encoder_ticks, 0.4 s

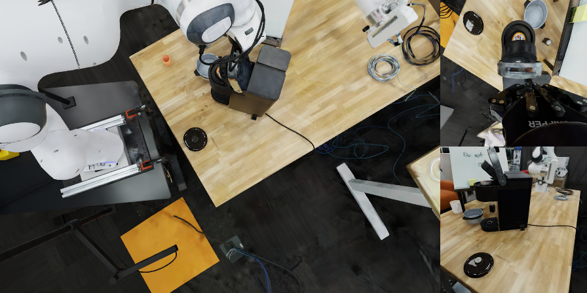R joints 17 11 -7 -105 -8 125 47, 644 84 421, 17 -10 -98, 57 82 1, 0. Camera 457 -221 1126, 2 7 -100, 95 -32 0
2238,2171,1963,854,1962,3466,2581,0

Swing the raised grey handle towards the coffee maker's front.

2264,2080,1991,694,1964,3493,2648,0
